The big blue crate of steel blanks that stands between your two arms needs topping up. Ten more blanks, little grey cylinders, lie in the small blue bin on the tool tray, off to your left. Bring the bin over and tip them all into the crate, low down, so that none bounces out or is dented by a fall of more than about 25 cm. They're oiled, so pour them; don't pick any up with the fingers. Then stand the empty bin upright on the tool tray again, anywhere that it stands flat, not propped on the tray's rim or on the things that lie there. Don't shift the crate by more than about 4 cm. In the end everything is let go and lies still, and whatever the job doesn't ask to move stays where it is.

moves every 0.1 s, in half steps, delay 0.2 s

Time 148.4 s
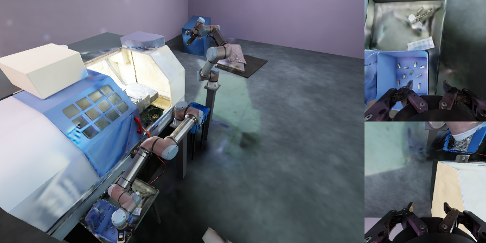C542 R521675773458588522452499412088 L403838344486599506592515463087

L495544504500500500474
L492542502
L492544502500500500460
L495534503500500500469
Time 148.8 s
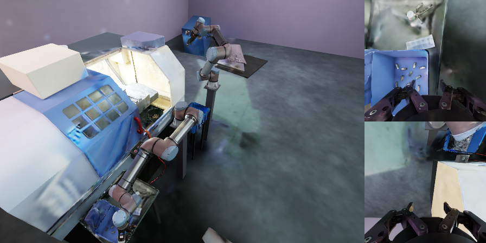C542 R521675773458588522452499412088 L403843344486599506592515463061

L496524502500500500460
L496514502500500500460
L498506501500500500460
L497502499500500500468
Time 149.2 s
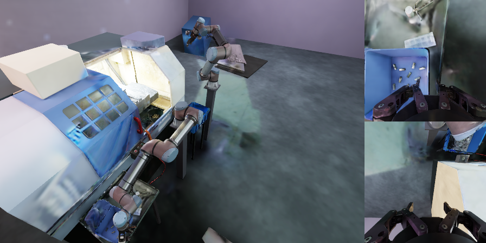C542 R521675773458588522452499412088 L402847345486599506592515463032

L497500499500500500477
L497500499500500500478
L498500501500500500490
hold
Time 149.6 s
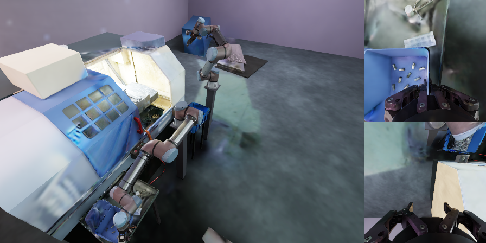C542 R521675773458588522452499412088 L402847345487599506592515463004

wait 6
L502484499
L503468501
L509436505
L513404505
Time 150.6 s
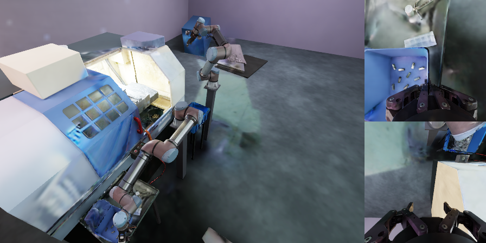C542 R521675773458588522452499412088 L402847345487599506592515463004

L534378519
L554364538
L579364562498496501496
L596368580498490501496
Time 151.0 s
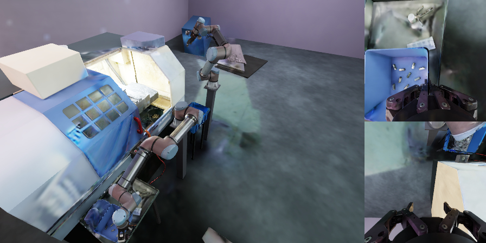C542 R521675773458588522452499412088 L404837347487599507592515463004

L580400568498492501496
L588404575498488501496
L592406580498486501496
L603400588498482501496
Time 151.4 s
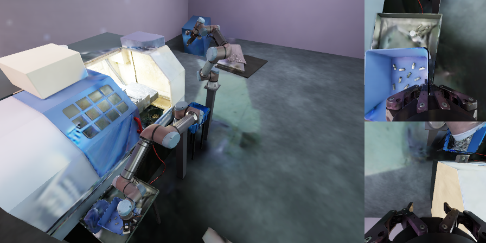C542 R521675773458588522452499412088 L414823355487599506593515466004

L611392595498480501496
L588414575498484501496
L591412578498484501496
L595410581498484501496
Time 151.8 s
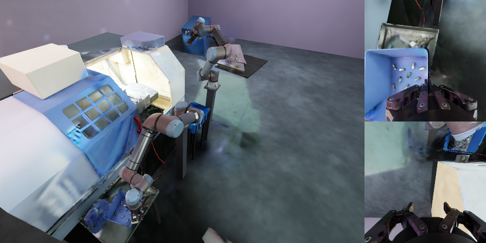C542 R521675773458588522452499412088 L426812366486599505595515472004

L603402590498482501496
L611394597500480500496
L588416575500484500496
L591414578499484498496
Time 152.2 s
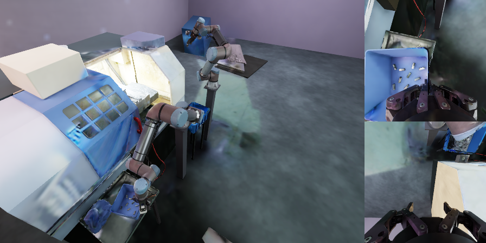C542 R521675773458588522452499412088 L437802376486599504597515479004

L593412582497484499496
L603404590497482499496
L611396597498482501496
L588418577498486501496
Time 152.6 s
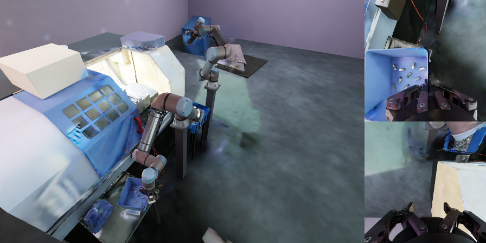C542 R521675773458588522452499412088 L448792386486599503598514485004

L591416578498484501496
L593414582500484500496
L602404591500482500496
L610398598500480500496
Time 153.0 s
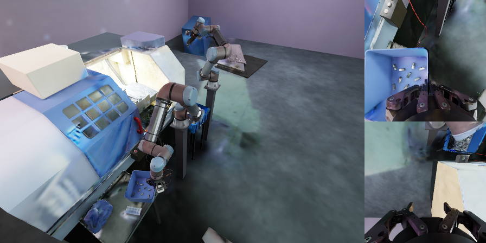C542 R521675773458588522452499412088 L459781396486599502599514492004

L588420577500484500496
L590418581500484500496
L594416584498484501496
L602408591498482501496
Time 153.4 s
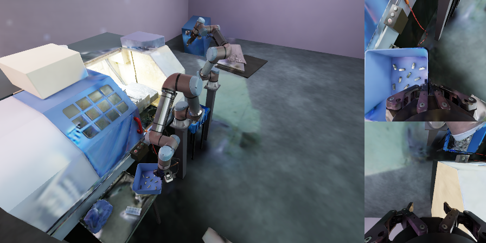C542 R521675773458588522452499412088 L472769407486599501599514500004

L610400598498482501496
L599410590500482500496
L587422578500484500496
L560446555500490500496
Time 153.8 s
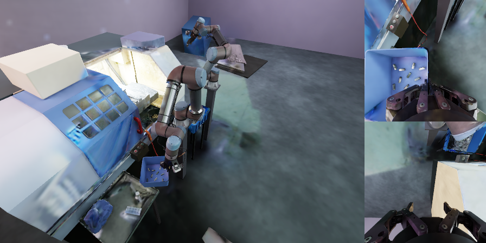C542 R521675773458588522452499412088 L484758418485599499599515507004

L539466535500494500496
L523480520
L511490510
L507494505
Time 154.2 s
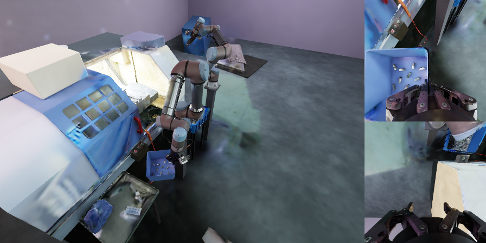C542 R521675773458588522452499412088 L489753423485599499598515510004

L504496505
L504498503
hold
hold
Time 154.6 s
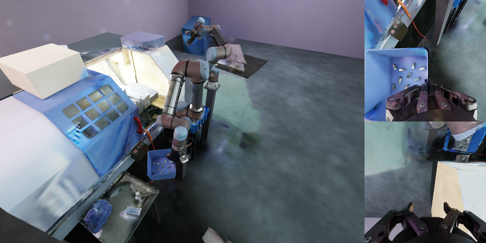C542 R521675773458588522452499412088 L490753423485599499598515511004

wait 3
L504500498500498500496
L521502498499494498496
L548504499499490498496
L582508500500482496496
L618512505499476494496
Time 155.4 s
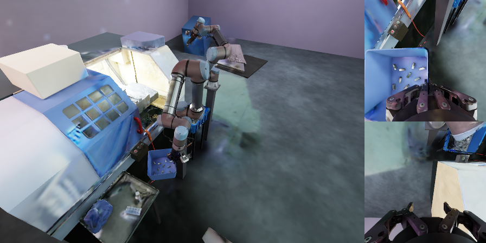C542 R521675773458588522452499412088 L491753423486599499598514512004

L655516512501468493496
L691518523502460490496
L723520539504454489496
L750524561503448488496
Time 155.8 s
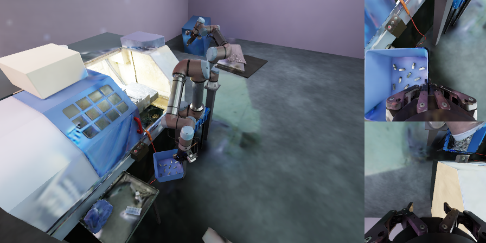C542 R521675773458588522452499412088 L506754424488599497597512522004

L700520555504458489496
L715522576504454489496
L729522602506448488496
L684518587505458491496
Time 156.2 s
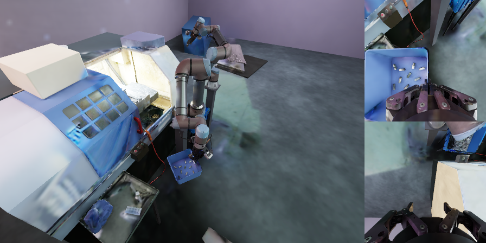C542 R521675773458588522452499412088 L536757431494600497590507543004

L709520619506450490496
L725522653508444489496
L683518629506454490496
L700522670508446489496
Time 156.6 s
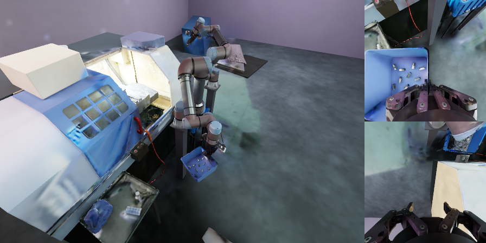C542 R521675773458588522452499412088 L558759442498600498581503558004

L707524708511438490496
L665520676509450491496
L671522721512442492496
L619516669508458494496
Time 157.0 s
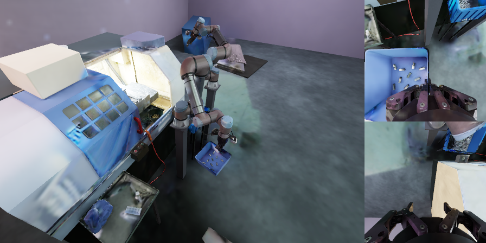C542 R521675773458588522452499412088 L583762463502600502565497576004

L628520718510448493496
L627522767514438493496
L600518725511448495496
L594520772515440495496
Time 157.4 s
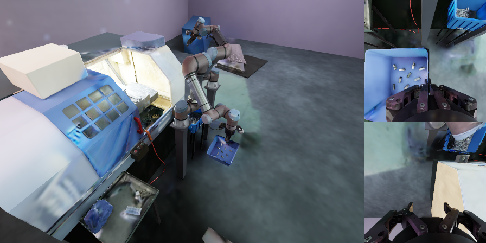C542 R521675773458588522452499412088 L599764487505600506548492587004

L562514706510454497496
L551516753513446496496
L531520798514436498496
L520516748513448498496
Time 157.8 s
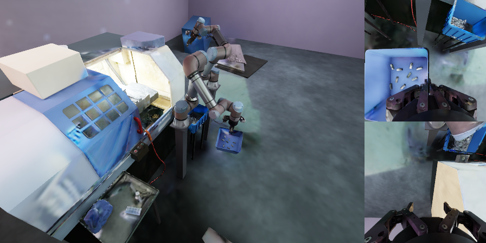C542 R521675773458588522452499412088 L610766516504599512527487595004

L496518786515440499496
L489512712511456499496
L464514751513446500496
L434516781516438501496
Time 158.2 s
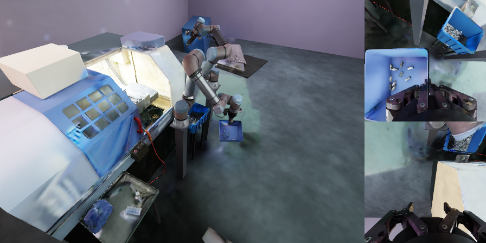C542 R521675773458588522452499412088 L612768548502598519503481598004

L438512730512448503496
L406514756515442504496
L375514765515438504496
L393512710513450505496
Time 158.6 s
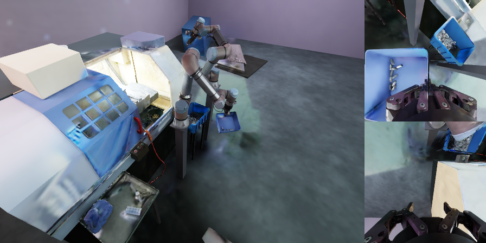C542 R521675773458588522452499412088 L606769578496597524482476595004

L362512720513444505496
L334512718512442507496
L363508671510454506496
L337510672511450508496
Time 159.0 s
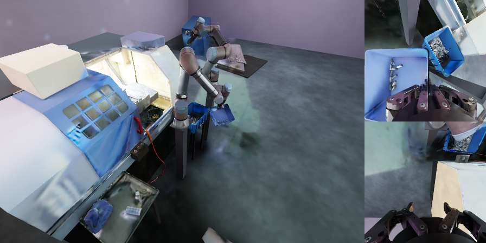C542 R521675773458588522452499412088 L592770606489596527461470587004

L317508664511448508496
L292510663511442510496
L331508624508454507496
L323506612508454507496
